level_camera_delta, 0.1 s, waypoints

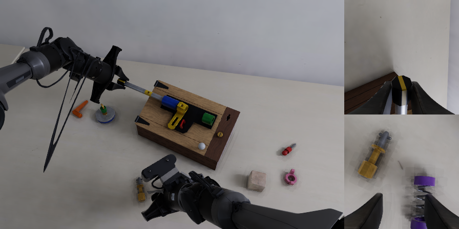R -16 655 237, -31 88 35, 81 6 58, 42. L -149 574 549, 48 80 36, 40 -56 73, 20. Camera 697, 0 80 60, 100 0 0

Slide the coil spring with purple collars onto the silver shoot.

R501487504485499490501 L500500500500500500480
